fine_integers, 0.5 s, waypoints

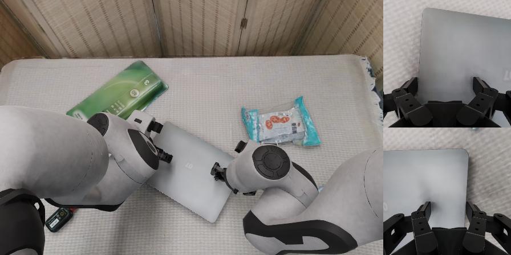R 336 -116 44, 10 17 -98, -48 -86 -19, 54. L 431 105 34, 15 -25 -96, -44 -88 16, 85. Camera 152 -39 863, 41 4 -91, 2 -100 -3
33587,-11600,4444,-28574,7419,-757,5405,43101,10544,3424,28457,-6376,3031,8475

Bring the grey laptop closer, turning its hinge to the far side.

34521,-7224,5343,-28733,2027,-288,5366,34386,10134,5391,29016,-1386,1648,8500
